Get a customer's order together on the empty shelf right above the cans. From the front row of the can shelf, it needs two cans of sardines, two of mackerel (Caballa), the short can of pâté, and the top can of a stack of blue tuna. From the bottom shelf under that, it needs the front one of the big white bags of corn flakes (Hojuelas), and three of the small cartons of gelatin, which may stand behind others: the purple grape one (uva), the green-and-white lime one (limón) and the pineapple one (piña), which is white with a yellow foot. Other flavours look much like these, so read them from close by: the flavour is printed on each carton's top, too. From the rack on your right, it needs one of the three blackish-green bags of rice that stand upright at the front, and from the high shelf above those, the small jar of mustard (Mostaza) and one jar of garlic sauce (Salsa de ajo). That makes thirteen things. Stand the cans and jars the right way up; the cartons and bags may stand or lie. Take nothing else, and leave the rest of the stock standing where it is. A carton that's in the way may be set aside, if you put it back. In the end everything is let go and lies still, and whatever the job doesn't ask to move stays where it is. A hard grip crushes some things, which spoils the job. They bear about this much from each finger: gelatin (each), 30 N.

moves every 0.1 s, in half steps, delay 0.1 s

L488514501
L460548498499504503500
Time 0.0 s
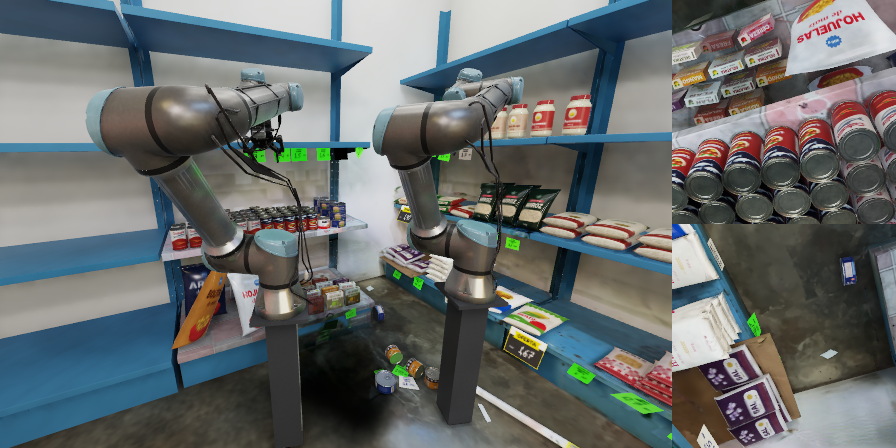C515 R609510554496586552401501489088 L429515530495589546401501487087

L421596490501506504500
L382644476502510506500
L357672456503512508500
L354676441506512508500
L378648440504510507500
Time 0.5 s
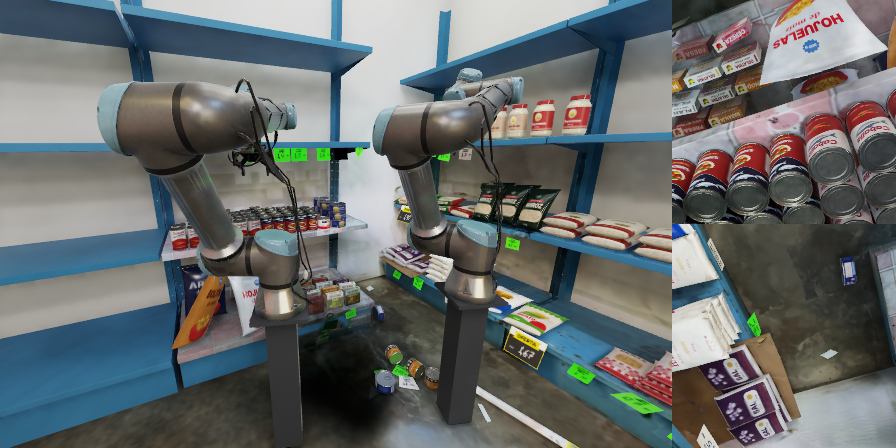C515 R609510554496586552401501489088 L417529528495588547400499491087

L414602452503506505500
L449562467
L473534482
L487516492
L495508496
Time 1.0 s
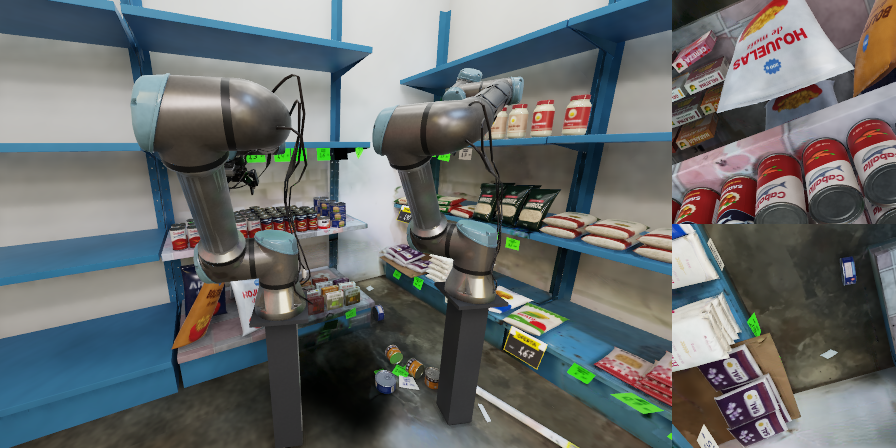C515 R609510554496586552401501489088 L404545522494587548400497494087

L499504498
hold
hold
hold
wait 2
L496500505500502500500
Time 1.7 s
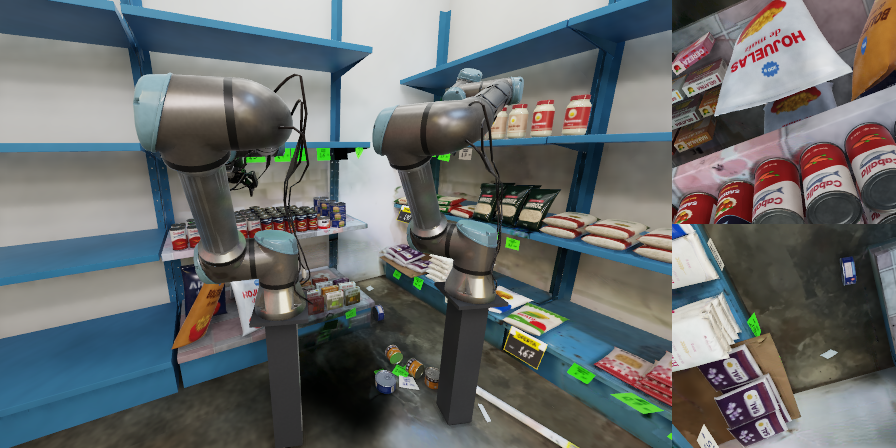C515 R609510554496586552401501489088 L404546521494587548400497494087

L480504513501504497500
L454512529503508493500
L420526542505514487500
L380540552512518482500
L336554550521520481500
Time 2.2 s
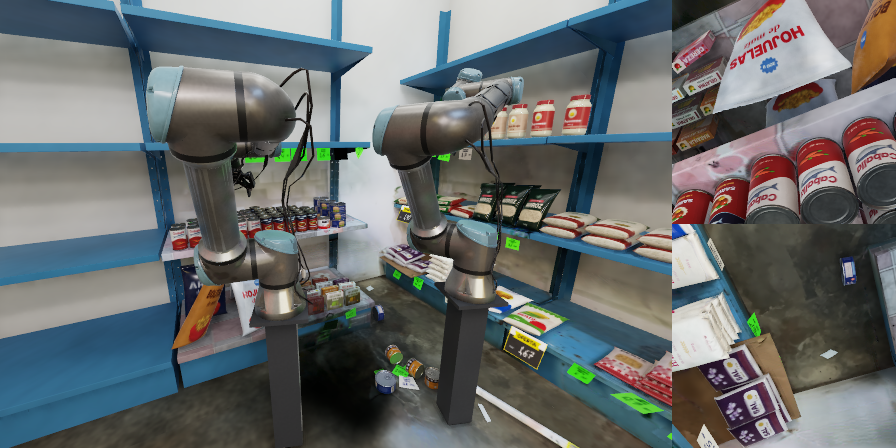C515 R609510554496586552401501489088 L400547524498587549400499497087

L291568537531520482500
L254580511542518486500
L299564498535514491500
L287570470541510496500
L288574443543508503500
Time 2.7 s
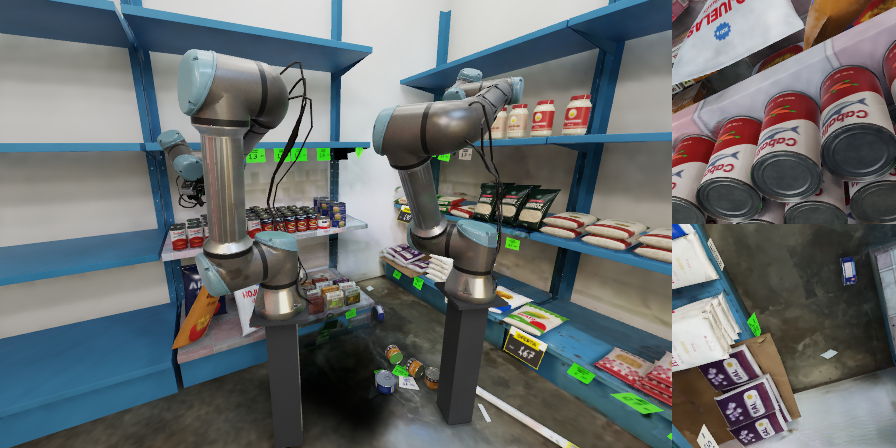C515 R609510554496586552401501489088 L371557530511579560401508508087

L288578421545506506500
L306574409544502509500
L348560417536500510500
L398540438524500508500
L440524461515500504500
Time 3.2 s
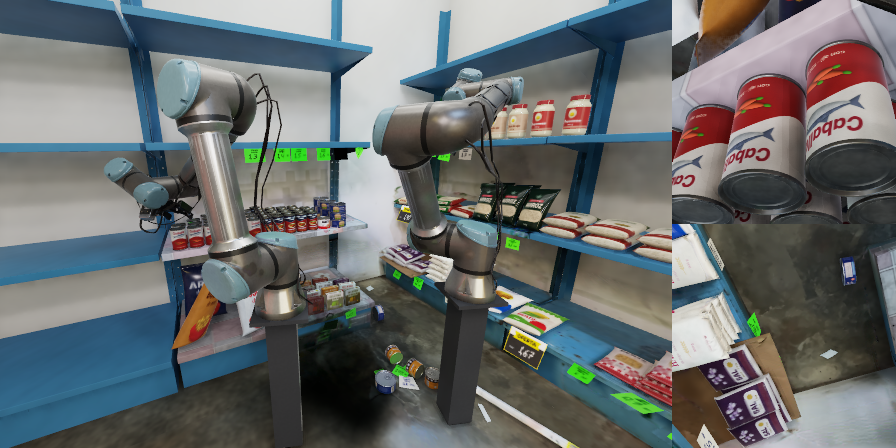C515 R609510554496586552401501489088 L341568519511564576401503512087

L468512478507500503500
L482506488
L491502494
L495500496
L498500497
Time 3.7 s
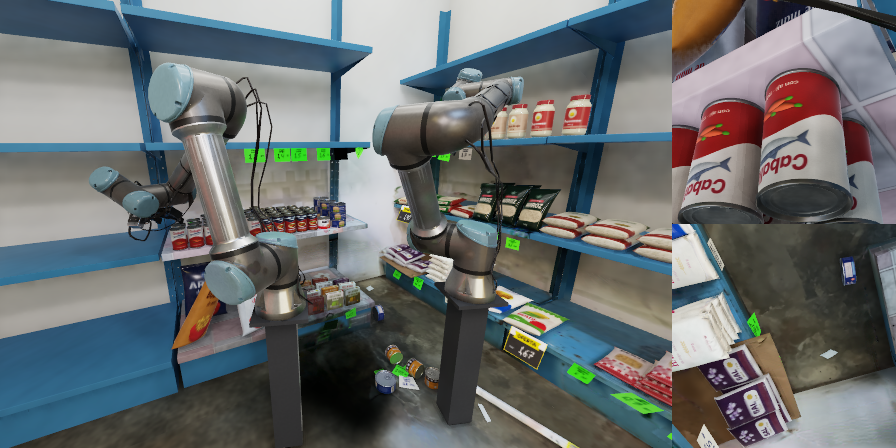C515 R609510554496586552401501489088 L337569516511562578401502512087

hold
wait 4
L499510498504506499500
L498518497507514500500
L496528498510520501500
L494534499510524501500
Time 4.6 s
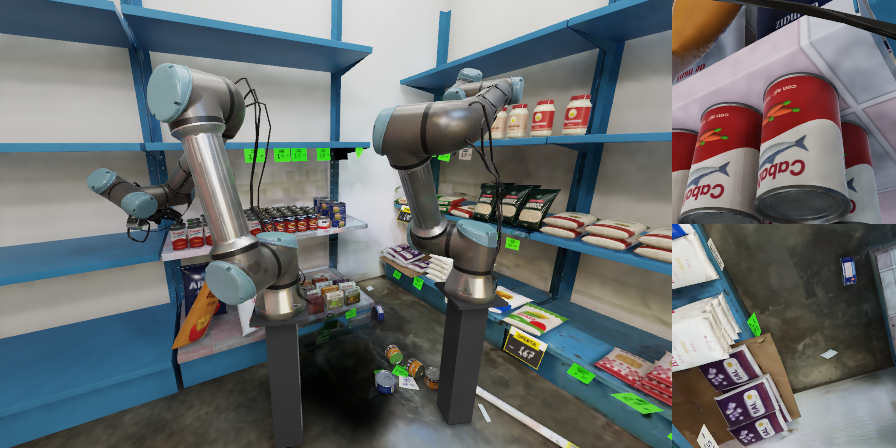C515 R609510554496586552401501489088 L337570516512561578401502514087

L495538503510526501500
L496540505510524501500
L499540510509522499500
L500538514509520499500
L503536519507516500500
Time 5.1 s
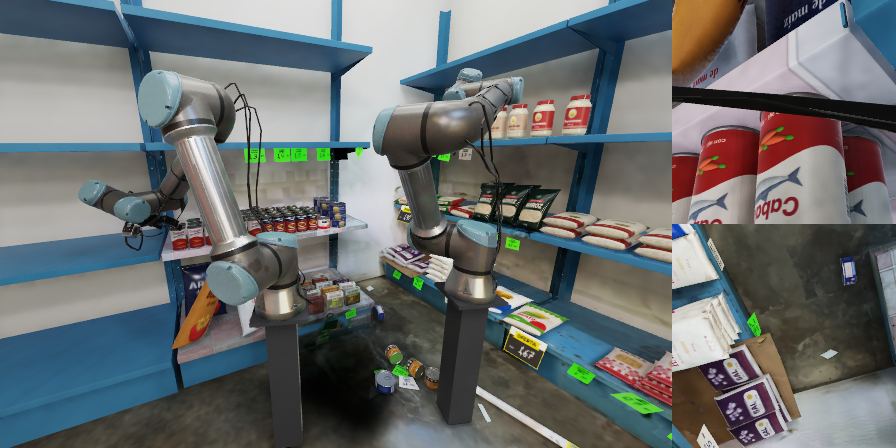C515 R609510554496586552401501489088 L337576516522557579404501526087

L504534524504514499500
L506530527504510499500
L509526528503508501500
L508522526
L508516523
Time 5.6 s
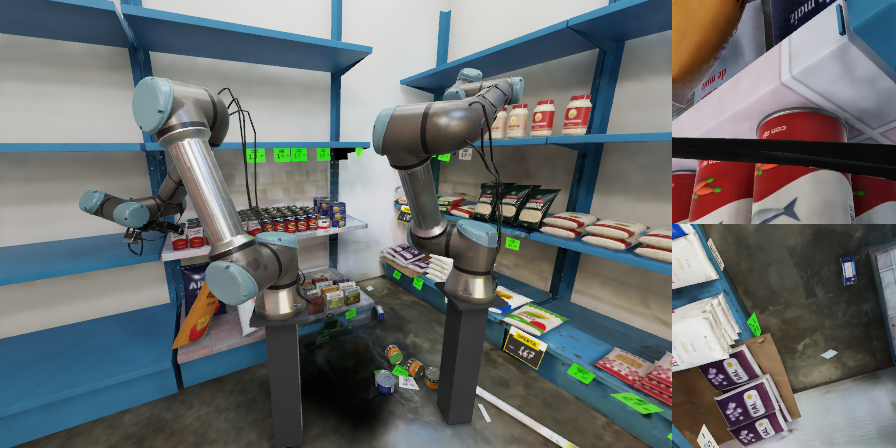C515 R609510554496586552401501489088 L337581519528555579405500533087

L507512517500502500460
L505508511500502500460
L504506507500500500460
L502504503
L501502502500500500460
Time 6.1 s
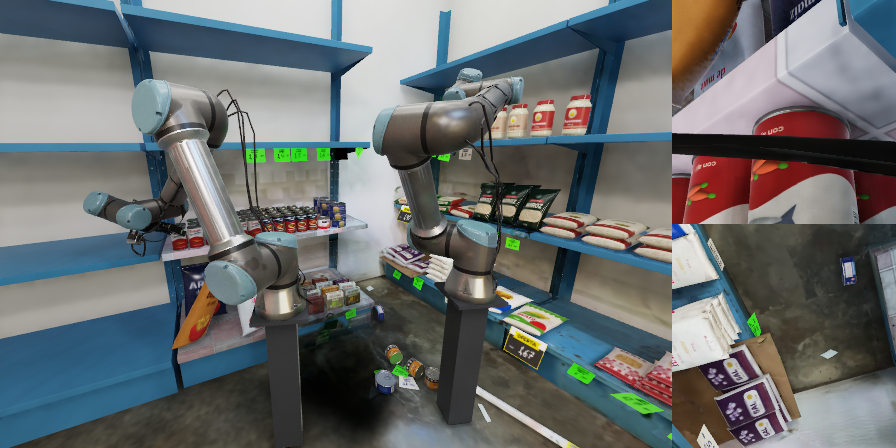C515 R609510554496586552401501489088 L338582522528555579406500534056

L501502502500500500468
L501502502500500500470
L501502502500500500470
L500502500500500500470
hold
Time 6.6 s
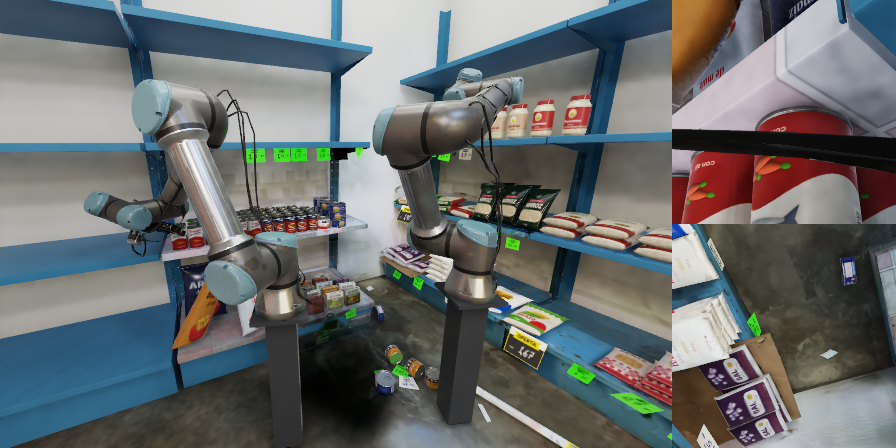C515 R609510554496586552401501489088 L338582522528554579406499534054

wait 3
L501492497
L499482496
L499464491499498498490
L498448487
L496424483500496500490
L497410478500494500490
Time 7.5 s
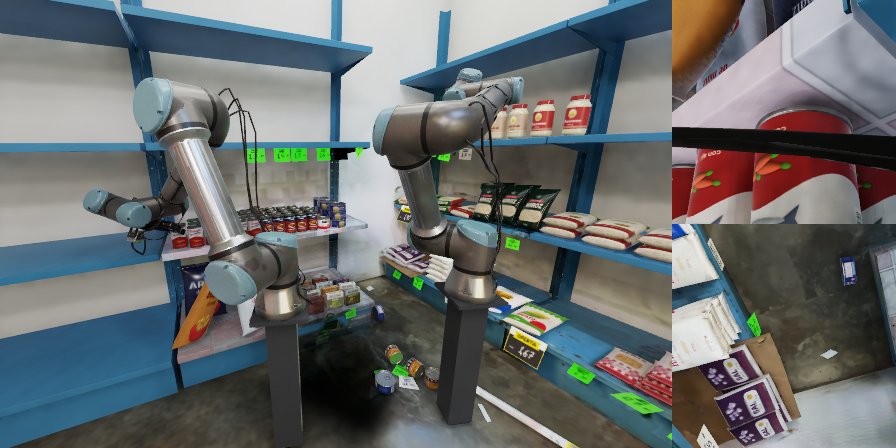C515 R609510554496586552401501489088 L339579521528555579406500533054

L497394471501492502490
L499384462501490502490
L501388458501490502490
L501394456501490502490
L501422466500492500490
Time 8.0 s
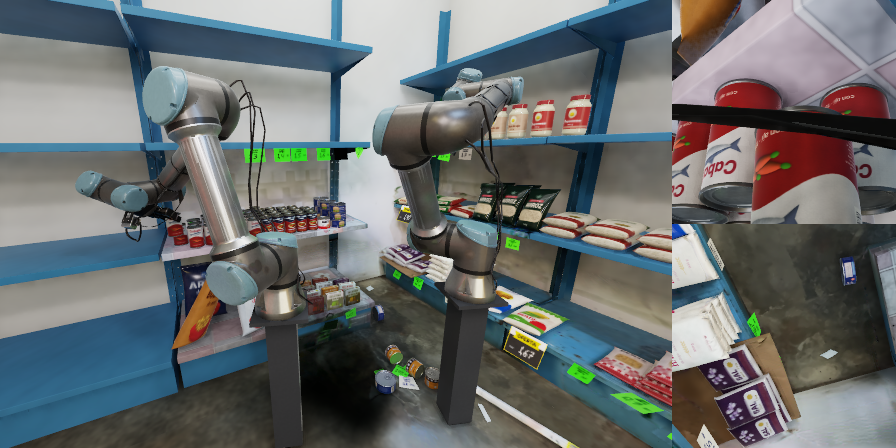C515 R609510554496586552401501489088 L338565517525555580405500530054

L500446476
L500468486
L499482491
L499488496
L498492497
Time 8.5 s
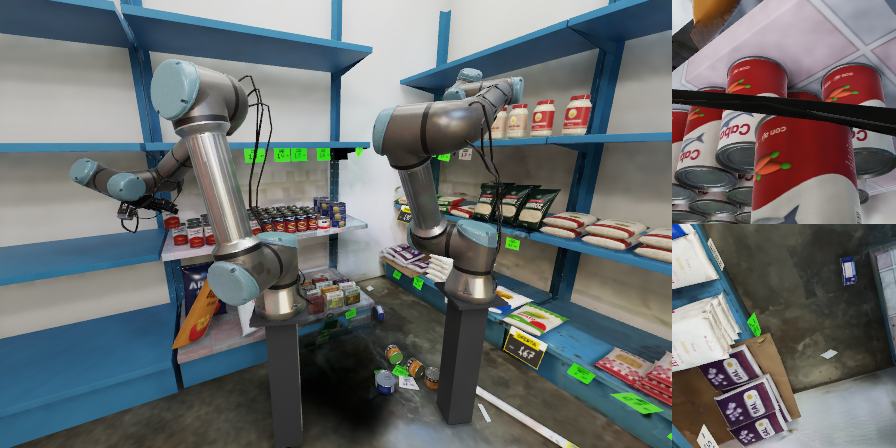C515 R609510554496586552401501489088 L339557514523555581404501527054

L499496498
hold
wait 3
L509476492
L517450482500498500490
L530406465497494499490
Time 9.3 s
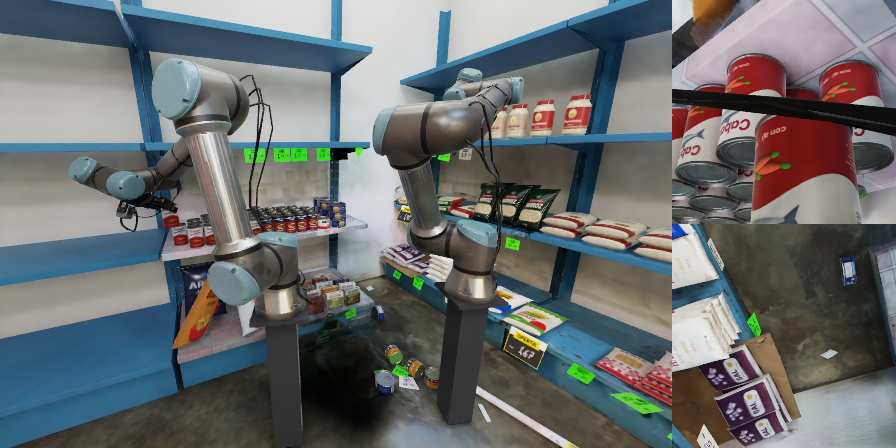C515 R609510554496586552401501489088 L339556513523555581404500527054

L537372451497490499490
L542346440497484499490
L545330434497480499490
L536368447497484499490
L532362452498482501490
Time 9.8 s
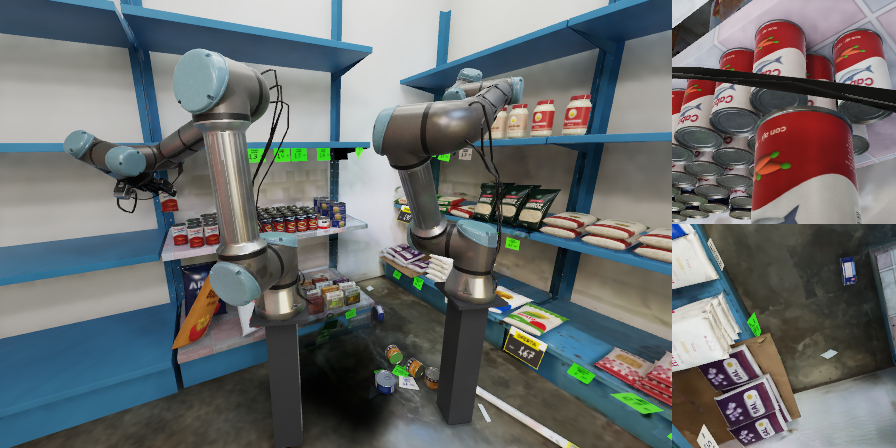C515 R609510554496586552401501489088 L344537506518555581402501521054

L530354455500480500490
L528338462501482502490
L525322466501482502490
L519360475501488502490
L517360482500490500490
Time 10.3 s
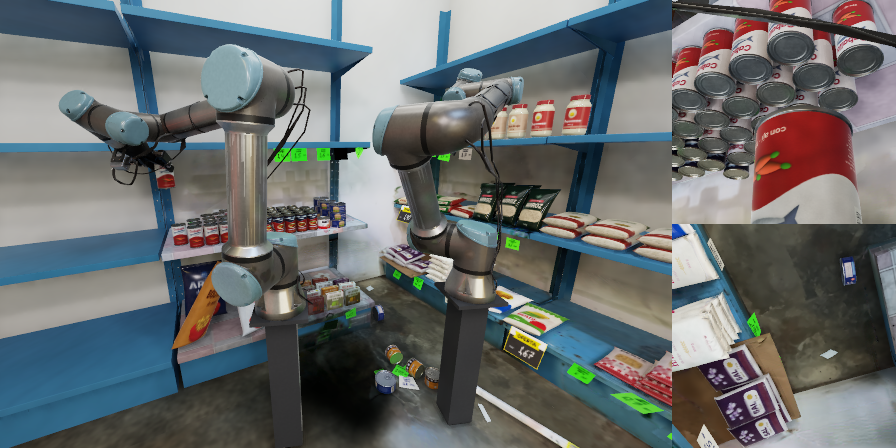C515 R609510554496586552401501489088 L348512499509556583401500511054

L514358486502492499490
L513350491502492499490
L511342495502494499490
L506344506502494499490
L501350516
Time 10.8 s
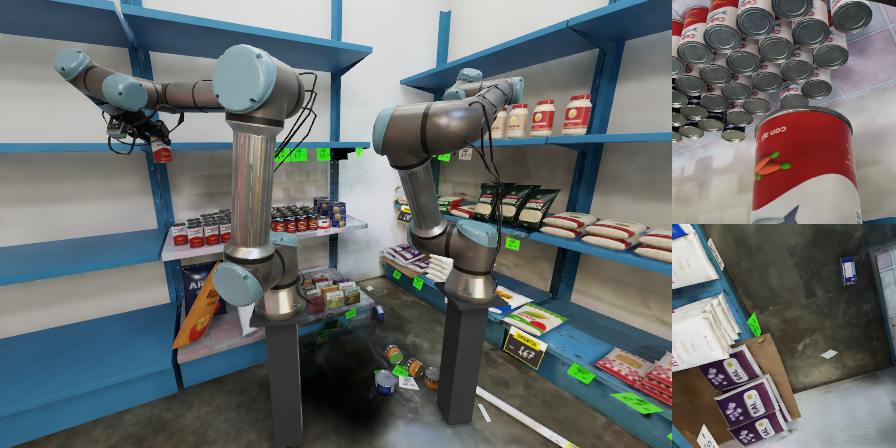C515 R609510554496586552401501489088 L350492498506555583400500508054

L493372529
L485396542502496499490
L481426544
L479450543
L480470542
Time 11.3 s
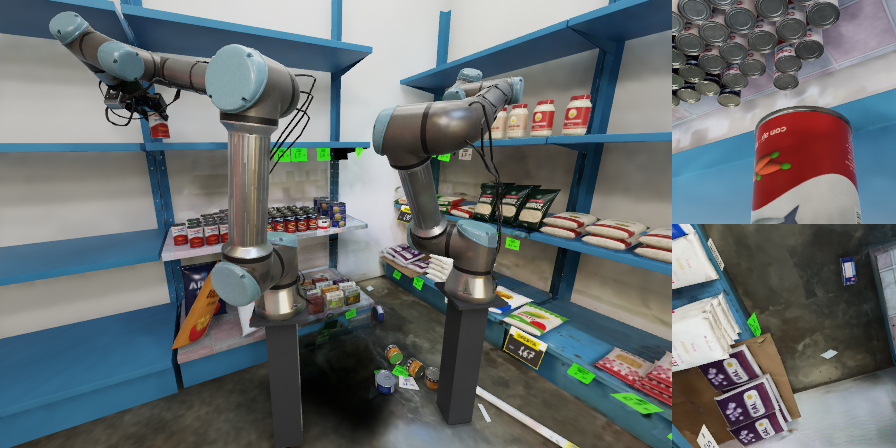C515 R609510554496586552401501489088 L348473503504554584400500505054

L479484541
L479494541
L479500541
L479504541
L478506539
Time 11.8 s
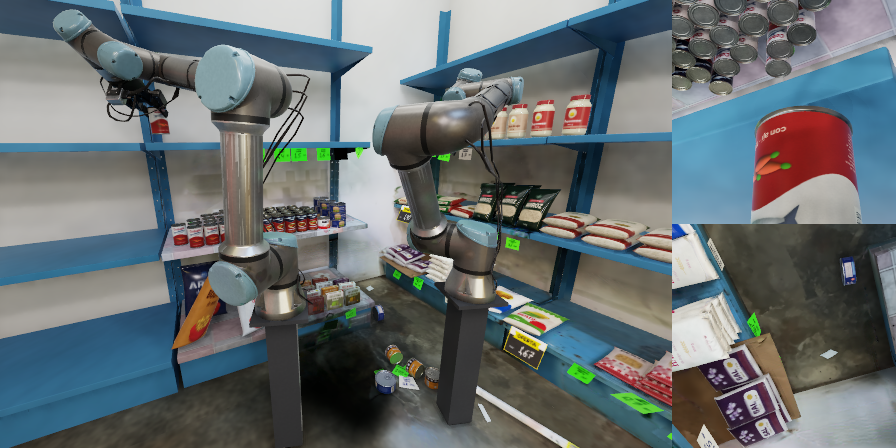C515 R609510554496586552401501489088 L345471508504554584400500505054

L478508539
L478510539
L478512539
L481512539
L481514539
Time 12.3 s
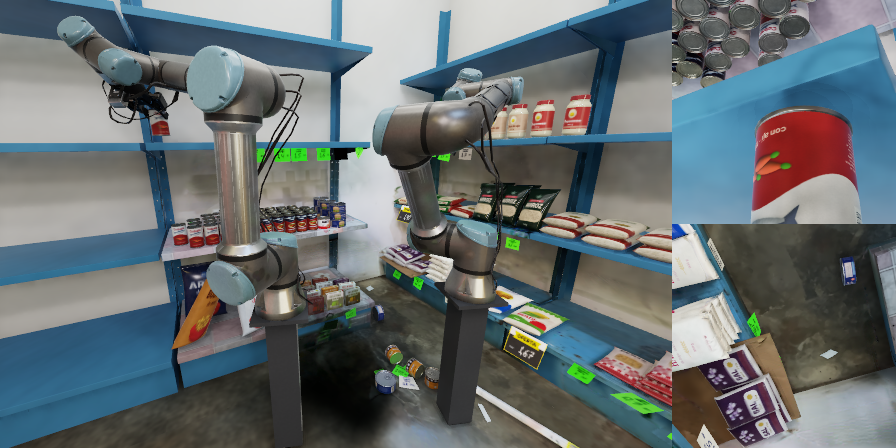C515 R609510554496586552401501489088 L342472513504554584400500505054

L481516539
L481520537
L483522536
L485526532
L487530528
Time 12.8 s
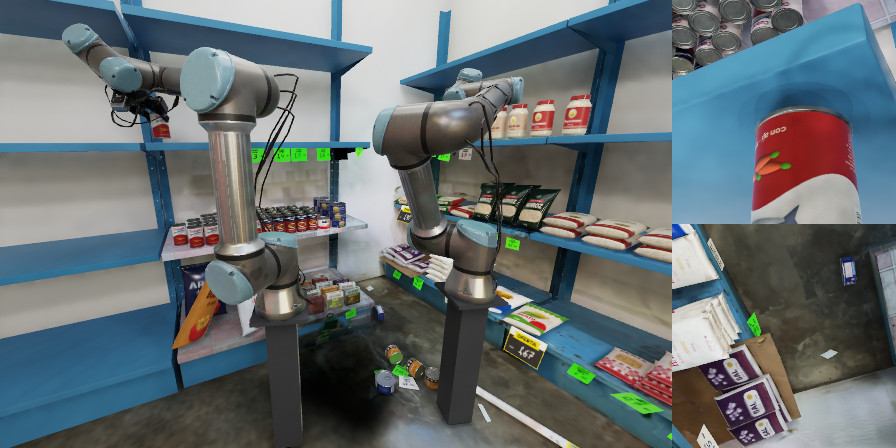C515 R609510554496586552401501489088 L339475519504554584400500505054

L491530523
L492528517
L496522512499500498514
L497516507499500498512
L499510506499500498512
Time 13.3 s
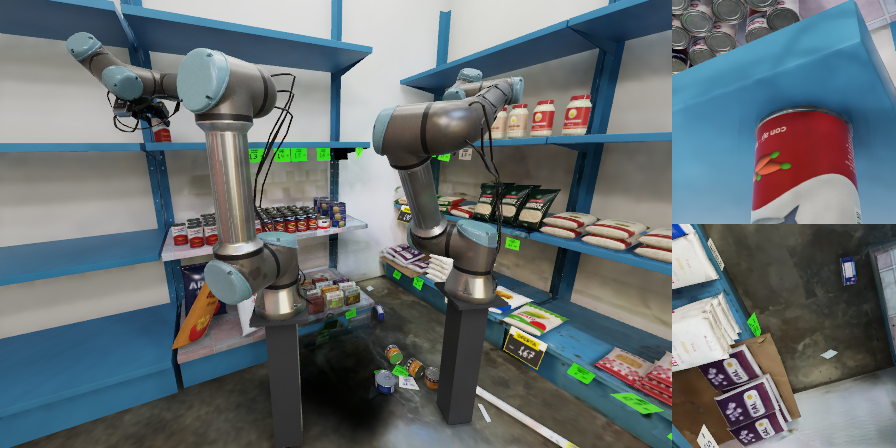C515 R609510554496586552401501489088 L338478522504554584400500505054

L499508503500500500512
L499506503500500500507
L499506503
L501504502
hold
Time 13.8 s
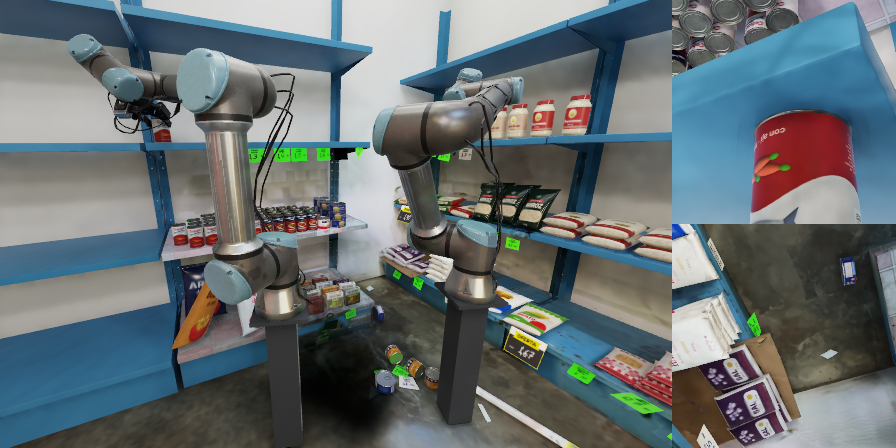C515 R609510554496586552401501489088 L338479522504554584400500505066

hold
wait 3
L499488484
L499476469
L498464453
L498454443501496502500
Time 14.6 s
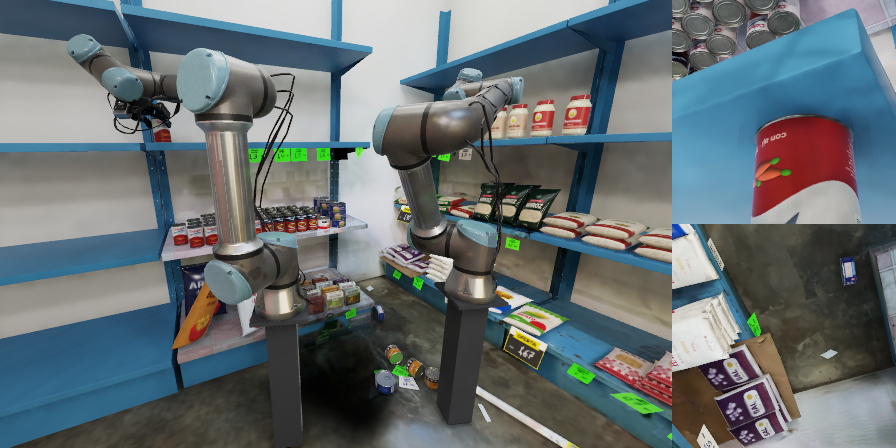C515 R609510554496586552401501489088 L338479521504554584400500505066

L500458447502494503511
L501464456503492505511
L503474469505494504511
L502482482504496502510
L502490489
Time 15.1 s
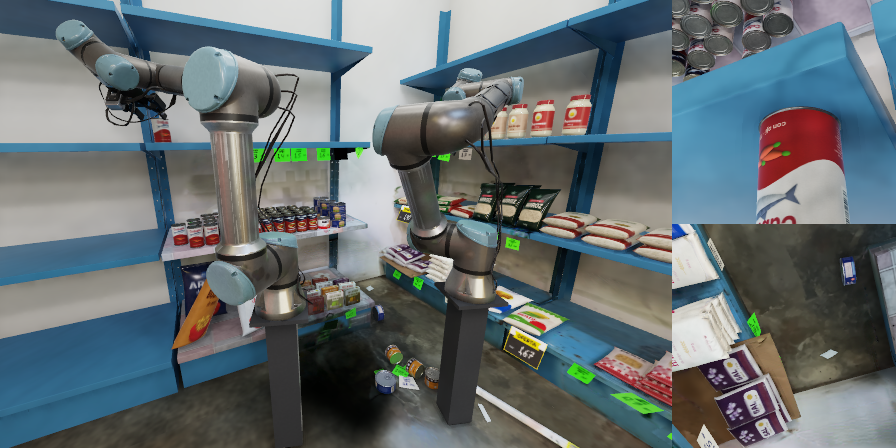C515 R609510554496586552401501489088 L338473514501553585400498502077

L501494494
L501496497
L501498497
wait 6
L491516487500496500500
L475554452503488501500
L460602404507478500500
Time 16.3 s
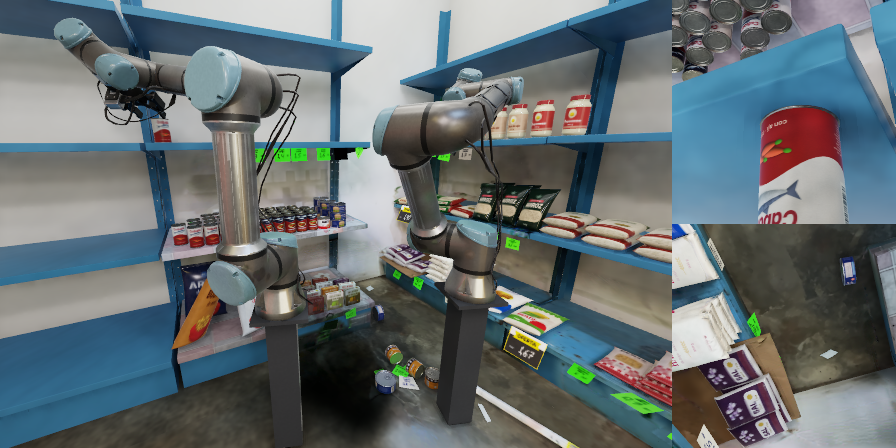C515 R609510554496586552401501489088 L338473512500553585400498501077

L455644362511468498500
L460664341513466498500
L475646355511470498500
L487606395509478499500
L495566436504486499500
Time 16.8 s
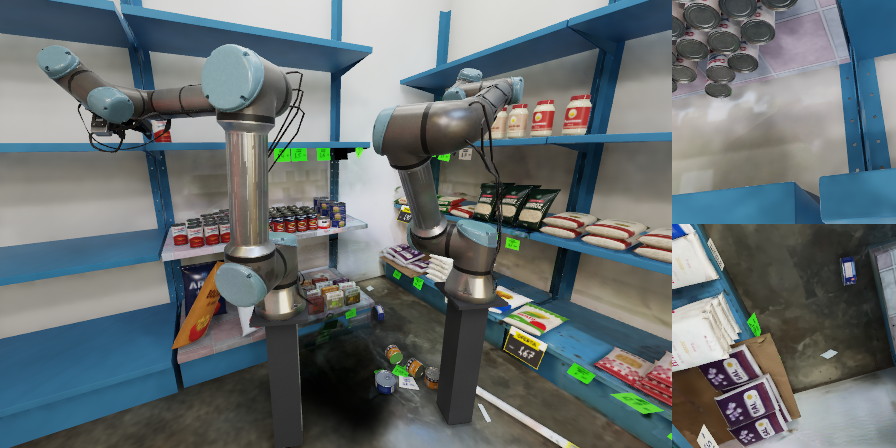C515 R609510554496586552401501489088 L332494492487548587401499486077

L498534465503492501500
L500516483
L500506493
L501502497
hold
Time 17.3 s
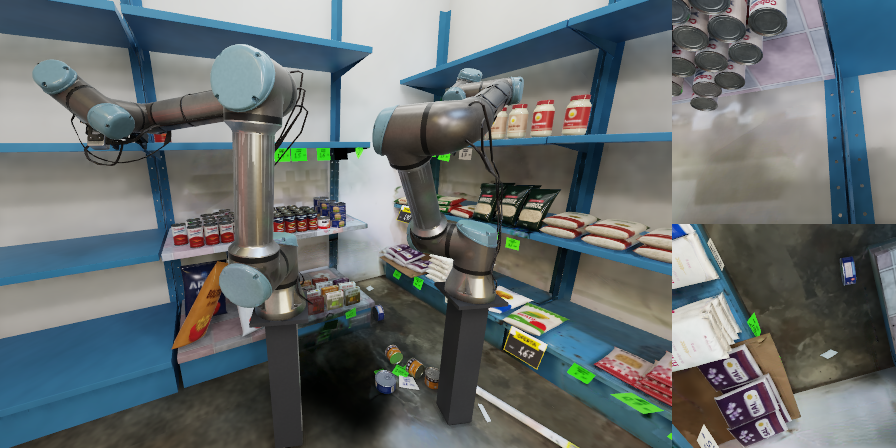C515 R609510554496586552401501489088 L331498488484547587402499482077

hold
L497544524499508498500
L501652577493526497500
L526792642486550497500
L527772634488546496500
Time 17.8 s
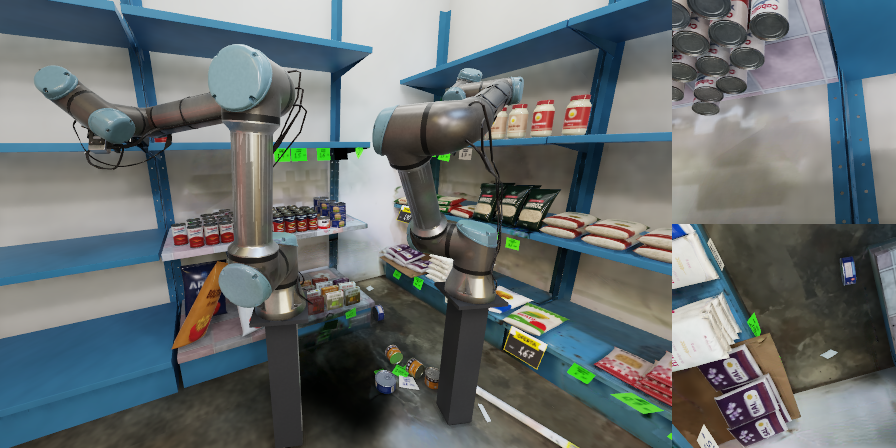C515 R609510554496586552401501489088 L331504491487548587401500486077

L527716605489536498500
L570768619489546498500
L560706590492536498500
L602762605490548499500
L584700578492538498500
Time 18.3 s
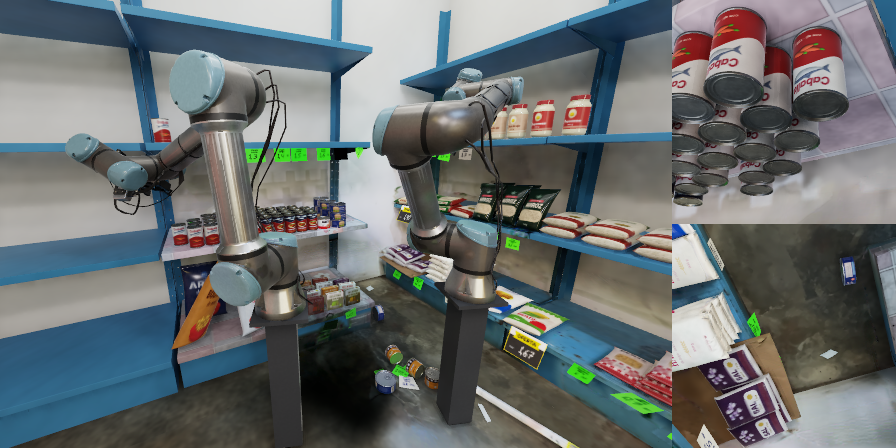C515 R609510554496586552401501489088 L338546511509553584401501510077

L589686568493536500500
L566626545494524499500
L545582528496516501500
L526546517497508499500
L513524508
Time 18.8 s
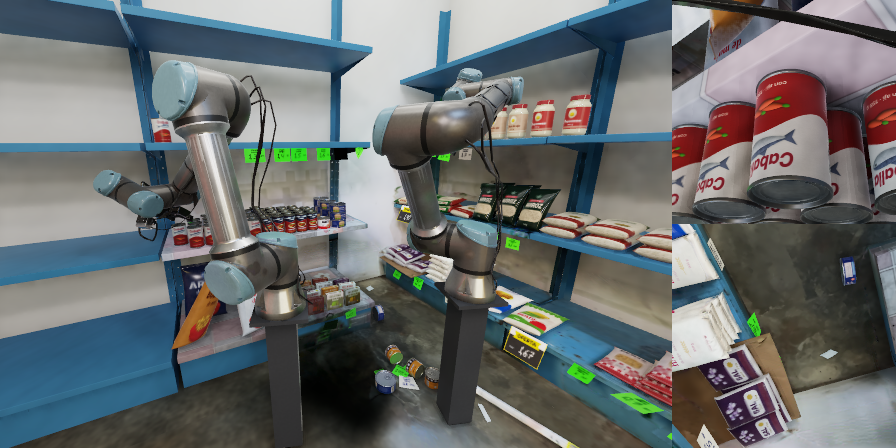C515 R609510554496586552401501489088 L348567518521555581403502524077

L506512506
L502508503
L501504502
hold
hold
